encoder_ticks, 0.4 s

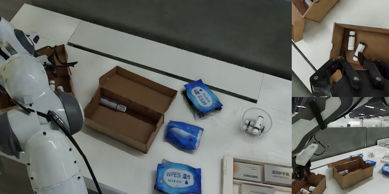R joints 39 56 9 -66 -27 112 13, 566 468 118, 12 -30 -94, -66 68 -31, 33. Camera -11 -160 1253, 47 17 -86, 34 -94 0
2493,2686,2153,1301,1745,3325,2197,33

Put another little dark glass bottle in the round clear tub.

2489,2699,2164,1323,1762,3319,2186,33
